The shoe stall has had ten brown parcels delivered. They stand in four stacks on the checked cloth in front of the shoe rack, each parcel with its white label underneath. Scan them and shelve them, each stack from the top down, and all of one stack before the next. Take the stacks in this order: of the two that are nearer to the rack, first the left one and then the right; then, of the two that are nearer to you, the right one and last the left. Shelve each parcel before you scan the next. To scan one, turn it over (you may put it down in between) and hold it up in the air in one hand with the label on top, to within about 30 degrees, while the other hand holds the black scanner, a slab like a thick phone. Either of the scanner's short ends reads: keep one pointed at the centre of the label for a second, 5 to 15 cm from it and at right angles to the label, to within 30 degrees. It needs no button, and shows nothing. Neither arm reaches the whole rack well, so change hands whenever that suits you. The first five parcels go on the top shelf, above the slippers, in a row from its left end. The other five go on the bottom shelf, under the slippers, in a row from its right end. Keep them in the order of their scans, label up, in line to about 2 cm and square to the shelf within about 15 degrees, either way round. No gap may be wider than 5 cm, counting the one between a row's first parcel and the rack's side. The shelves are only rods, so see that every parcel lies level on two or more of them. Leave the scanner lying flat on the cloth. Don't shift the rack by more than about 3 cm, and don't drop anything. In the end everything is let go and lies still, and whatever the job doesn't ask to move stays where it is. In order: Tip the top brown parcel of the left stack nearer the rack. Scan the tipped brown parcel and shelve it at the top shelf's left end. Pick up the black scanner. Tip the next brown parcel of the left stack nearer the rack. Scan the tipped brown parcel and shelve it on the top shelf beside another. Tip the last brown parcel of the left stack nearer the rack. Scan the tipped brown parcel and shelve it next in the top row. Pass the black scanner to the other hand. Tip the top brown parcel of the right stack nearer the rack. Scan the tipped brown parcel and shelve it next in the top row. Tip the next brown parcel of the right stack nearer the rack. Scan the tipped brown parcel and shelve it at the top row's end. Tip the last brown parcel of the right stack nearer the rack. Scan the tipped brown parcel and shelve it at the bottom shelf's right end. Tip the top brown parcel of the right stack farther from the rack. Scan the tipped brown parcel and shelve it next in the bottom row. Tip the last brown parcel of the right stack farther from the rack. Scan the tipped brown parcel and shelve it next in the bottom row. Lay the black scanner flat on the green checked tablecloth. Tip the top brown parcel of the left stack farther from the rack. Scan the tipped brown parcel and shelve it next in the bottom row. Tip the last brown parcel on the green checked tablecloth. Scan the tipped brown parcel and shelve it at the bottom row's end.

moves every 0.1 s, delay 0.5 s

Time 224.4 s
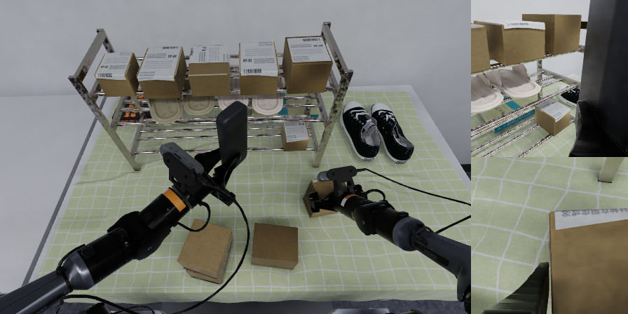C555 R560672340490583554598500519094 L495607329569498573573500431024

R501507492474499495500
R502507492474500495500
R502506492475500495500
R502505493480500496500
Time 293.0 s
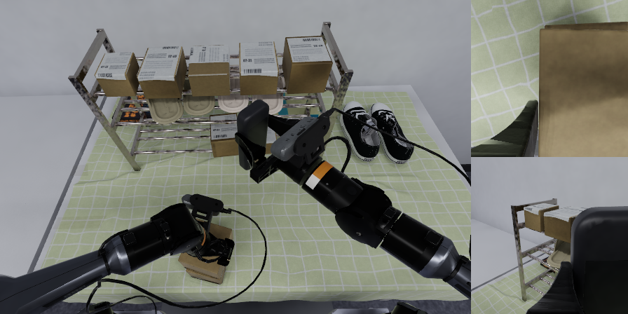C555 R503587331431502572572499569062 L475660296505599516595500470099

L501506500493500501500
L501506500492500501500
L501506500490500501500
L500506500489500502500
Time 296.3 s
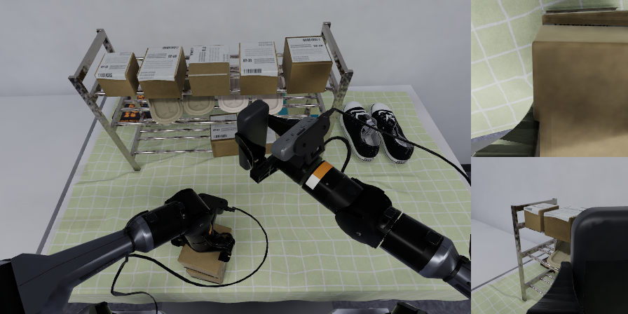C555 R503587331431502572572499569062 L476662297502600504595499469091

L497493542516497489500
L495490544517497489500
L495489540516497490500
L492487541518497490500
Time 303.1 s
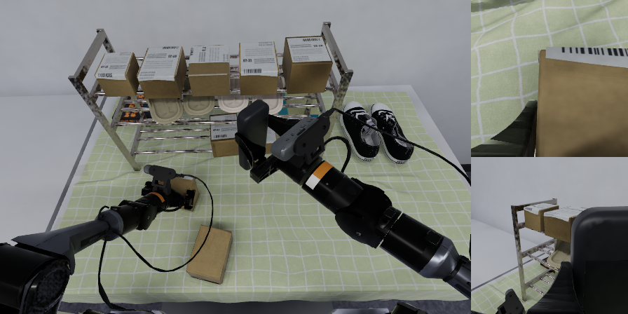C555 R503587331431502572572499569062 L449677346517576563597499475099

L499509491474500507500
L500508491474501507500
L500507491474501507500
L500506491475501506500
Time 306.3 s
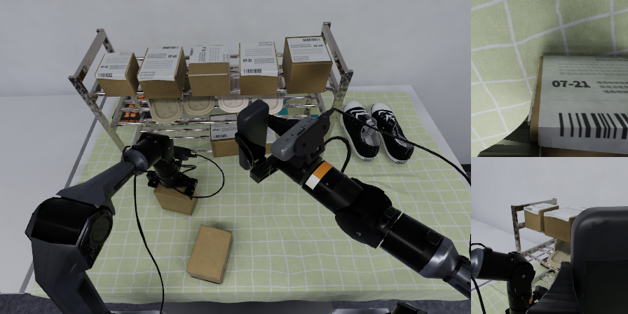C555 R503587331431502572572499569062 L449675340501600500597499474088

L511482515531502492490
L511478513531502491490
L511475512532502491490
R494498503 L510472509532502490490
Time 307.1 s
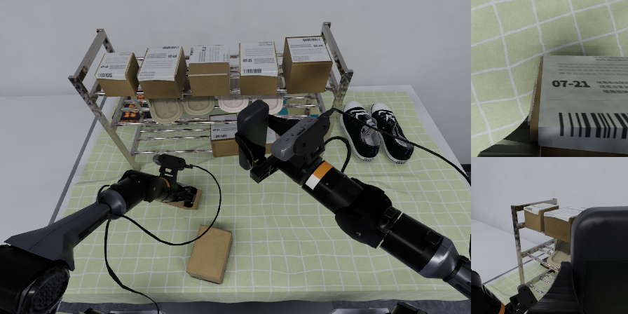C555 R503587331431502572572499569062 L452672339515588545595500469088

R467494509500496501490 L511467518525502492490
R464495510499496501490 L512466518525502492490
R465495510499496501490 L511466518524501492490
R463497508499496501490 L511465516524501492490
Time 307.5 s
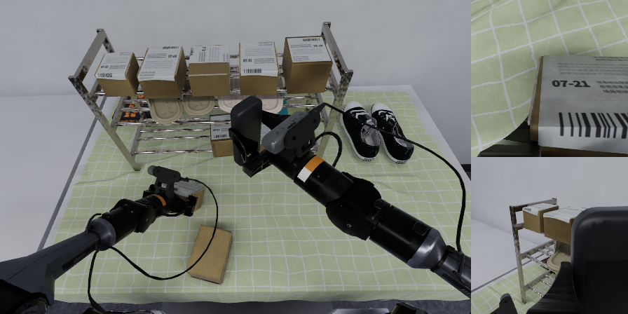C555 R497587335430503572572500570062 L454671337523573564594500467088

R462498508498496502490 L510465514524501491490
R465499507498496502490 L508467513523501491490
R466500506499496501490 L507466510523501491490
R470500504499496501490 L507465508522501491490
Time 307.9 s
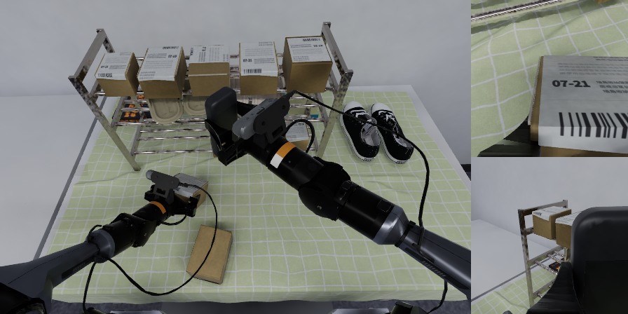C555 R486586340427504569569501573062 L457667339529560575593500464088

R473499502500496501490 L507465506521501492490
R477498501500497501490 L506466506519501493490
R482498500 L505466505518501493490
R487497498 L504466503518501493490
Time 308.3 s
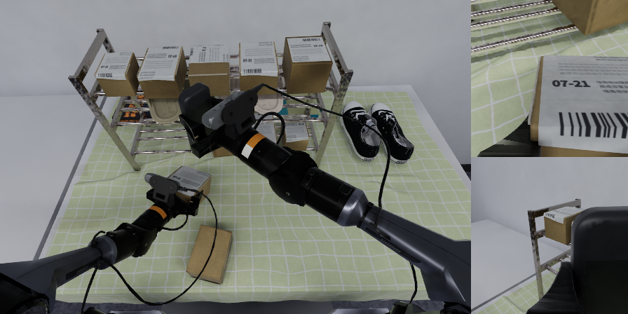C555 R474588344425505566566504575062 L459664341533545583593501463088

R490496498501498501490 L504467502518501493490
R492495498 L504468502517501493490
R493494497 L503469502515501494490
R496494497 L503470502515501494490
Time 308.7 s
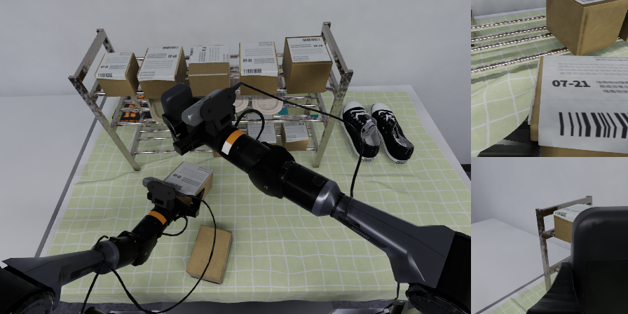C555 R466590346423505563564505577062 L461660340536533587592501461088

R498493496 L503470501514501494490
R499493496 L502471501514500494490
R499493496 L502474502512500495490
R499493496 L501476503510500495490
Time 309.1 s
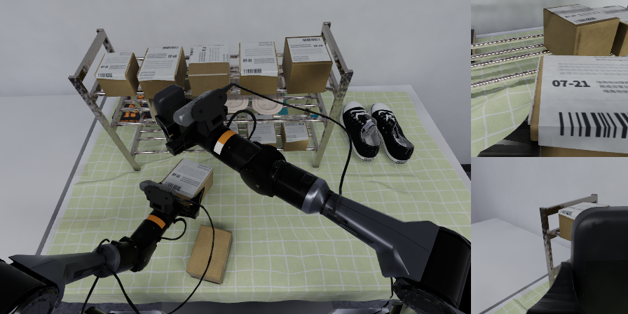C555 R463591346422505563563506578062 L461656339538523589592501461088

R499494497 L500478504509500496490
R500495498 L500478504509499496490
R501496499 L500478505509499496490
R501498499 L499481504507499497490
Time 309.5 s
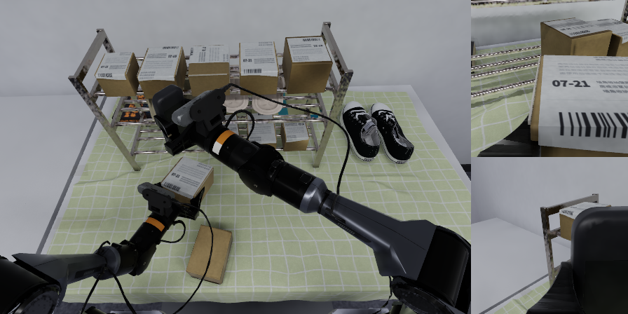C555 R463591346422505562563506578062 L462654338540517590591501459088

L500486503505500498490
L500490503503500498490
L500492503503500499490
L500494502
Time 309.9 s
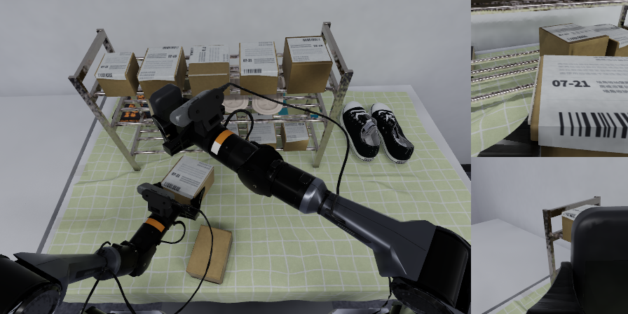C555 R462590346422504562562505578062 L462652339540514591591501459088

L499497501
hold
hold
hold
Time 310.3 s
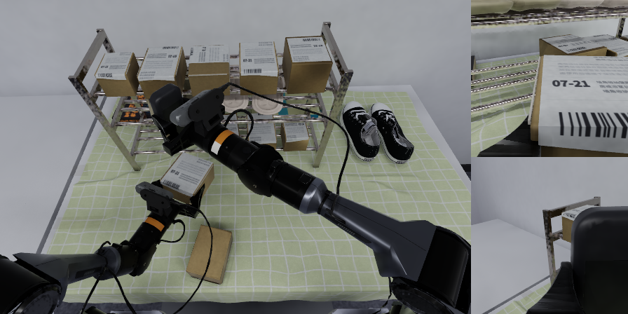C555 R462589346422504562562505578062 L462650339540510591591501459088

hold
R506499499 L499502506499497499490
R513498498500501500490 L496504513499494499490
R526496495500503500490 L492510525498489499490
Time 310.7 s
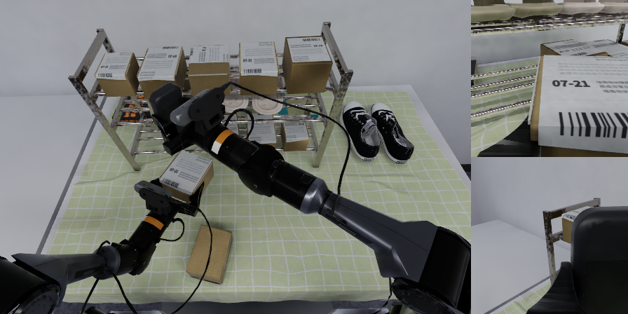C555 R463589345422504562562505578062 L462649340540509591591501460088

R536494494501504499490 L489518533497484500490
R533494497502504499490 L491517528497486501490
R535494497502504500490 L490520527496486502490
R537497494502504499490 L489523527496485502490
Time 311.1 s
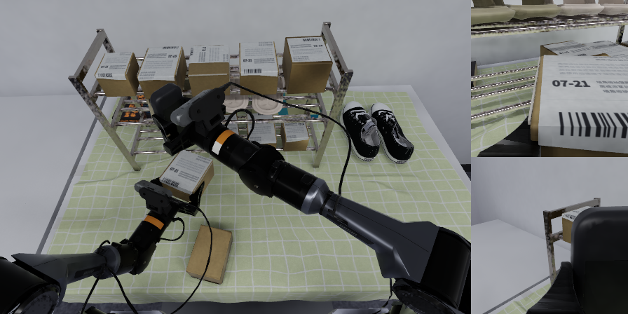C555 R464589344422504562562505578062 L462648341539508592592500461088

R535499494502504499490 L491524525496486502490
R537499492502504499490 L491523527497486502490
R539500491503505500490 L493521530499488502490
R536502492503504500490 L495518528500490502490
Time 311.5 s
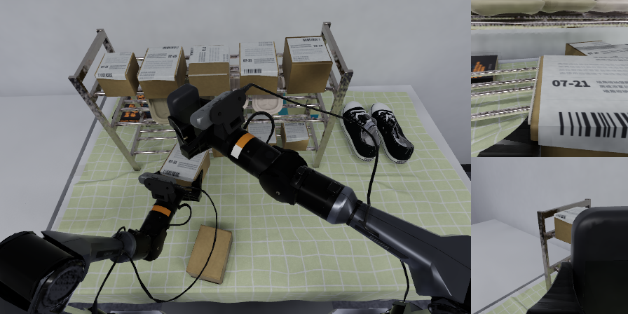C555 R474586341424504564565504576062 L459652351524510597597498476088

R534503491503504499490 L497513531501493502490
R534505491502504499490 L498509536503495502490
R531506491501504499490 L499507536504497501490
R524505494501503500490 L498508534503498501490
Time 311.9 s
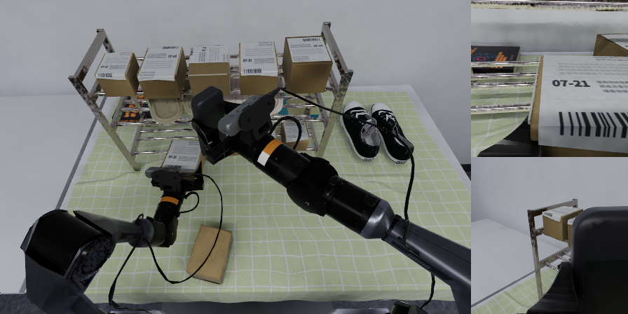C555 R486586337426504568568502574062 L456659361508512599600499492088

R516505497501503500490 L499508530503499502490
R511504499 L500507526503499502490
R509504500 L500508521
R506503501 L500509516
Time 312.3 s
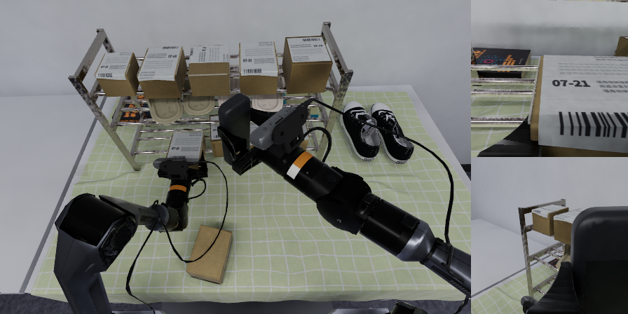C555 R498586333429503570571500571062 L456661373502508600600499498088

R503502502 L500510513500500502490
R501501503 L500512510
R501501503 L501513508
R501501503 L501512507499501502490
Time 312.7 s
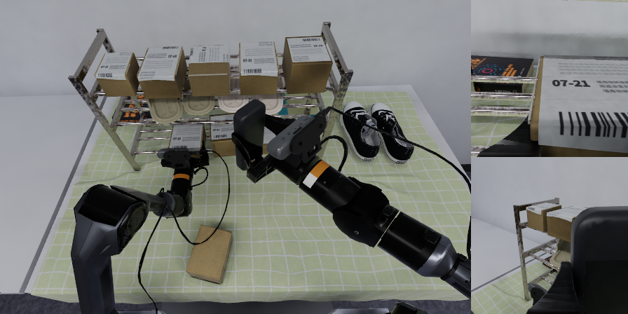C555 R502587331430503572572500570062 L456662382500504600600498500088

R501501504 L501510506
R501501503 L501510504
R500502502 L501511503
R499502501 L500511501
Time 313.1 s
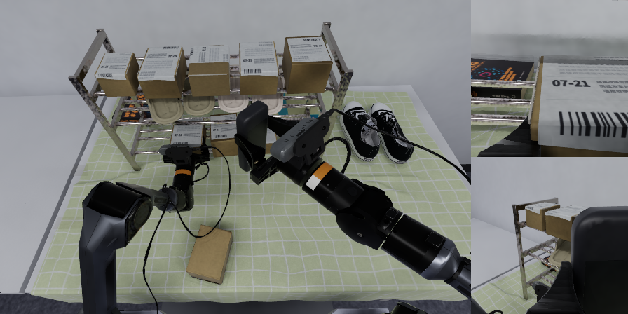C555 R503587330431503572572499569062 L456664386499502600600499501088

R499503501 L500510500
R499502501 L500510499
R499502501 L500510499497500501490
R499502501 L500510499497500501490
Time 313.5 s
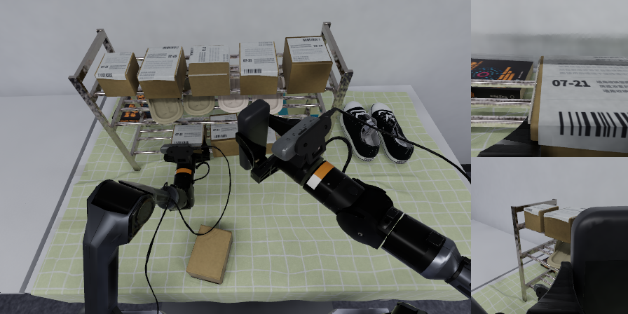C555 R504587331431502572572500569062 L456665388500502600600500500088

L500510499497500501490
L500510499
L500509499
L500508499
L500508499
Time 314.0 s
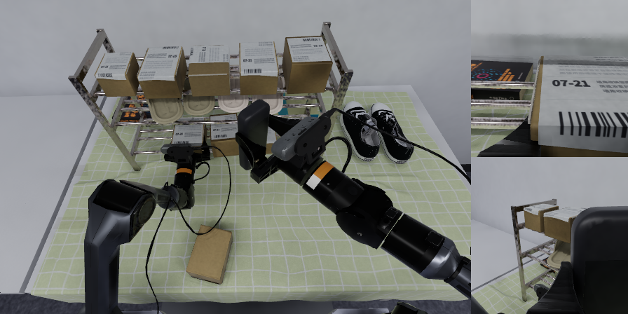C555 R503587331431502572572500569062 L456665388500501600600500500088

L500508499
L500507499
L500507499
L500507499
L500506500
L500506500
L500505500
L500505499498500501514
L500504499498500501512
L500504499498500501509
L499494500
L499484501505500499500
L499485501505500499500
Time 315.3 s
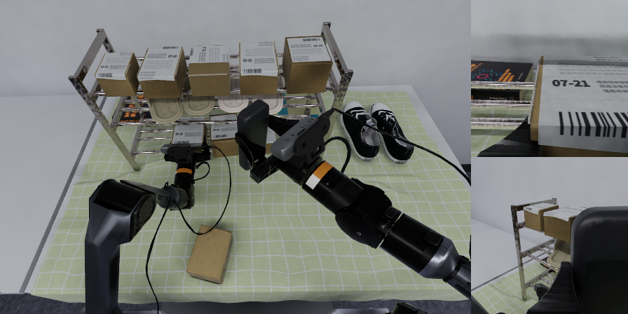C555 R503587331431502572572500569062 L456665388500501600600500500090

L500486501505500499500
L500487501504500499500
L500491500503500499500
L500495500
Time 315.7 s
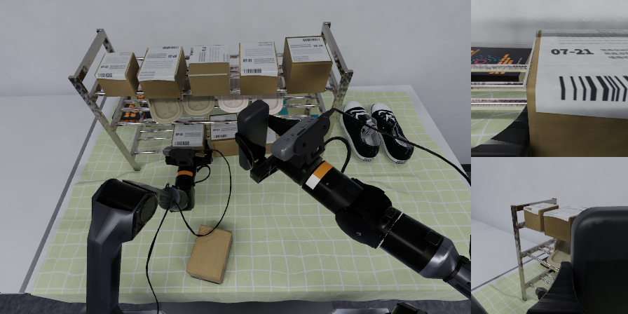C555 R503587331431502572572500569062 L456671388501507600600502499099

hold
hold
hold
hold
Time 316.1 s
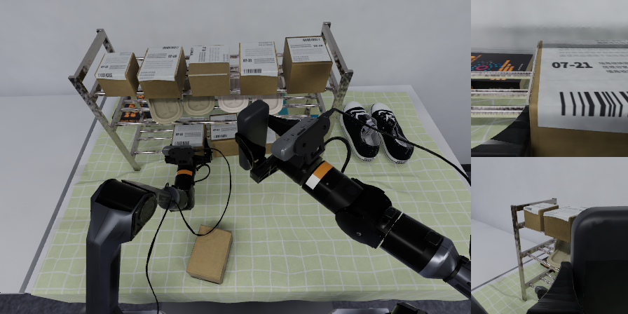C555 R503587331431502572572500569062 L456668388500504600600501500099

L501501497
L501502493498500500500
L501500485497500500500
L501498477496500500500
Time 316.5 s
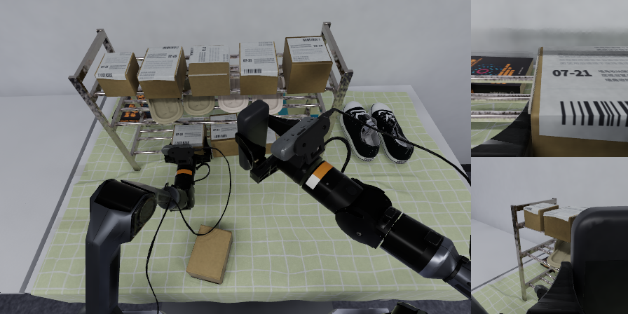C555 R503587331431502572572500569062 L456667388500503600600501500099

L503496467495500500500
L503494461495500499500
L503495471496500499500
L506493473496501498500
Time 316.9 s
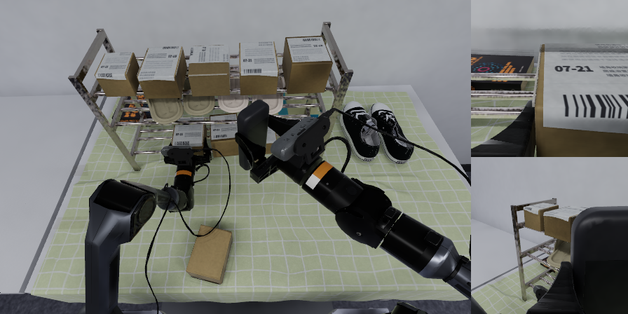C555 R503587331431502572572500569062 L455667386500504600600501500099

L510492471495502496500
L522495473492507493500
L532501478488511490500
L540505482485513488500
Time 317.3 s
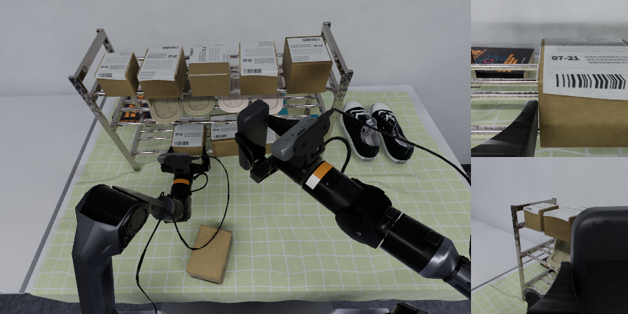C555 R503587331431502572572500569062 L456665375501510600600501499099

L545508483483515487500
L547508480482516488500
L546507477482516489500
L534504483487512493500
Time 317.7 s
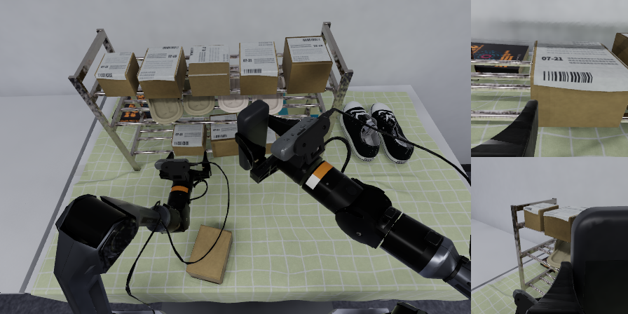C555 R503587331431502572572500569062 L460661367506514599600494495099

L532502481487511494500
L534501477486512495500
L529501480488510496500
L528501475486511497500
